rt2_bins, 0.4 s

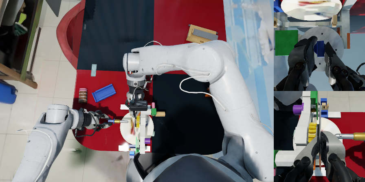R 313 -67 191, -65 57 -50, 65 76 2, 2. L 377 44 143, -46 -54 -71, 76 -65 0, 11. Camera 253 -33 994, 17 -14 -97, -64 -77 0

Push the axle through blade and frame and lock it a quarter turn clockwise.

0 128 128 128 129 128 128 255 126 124 128 128 128 128 255
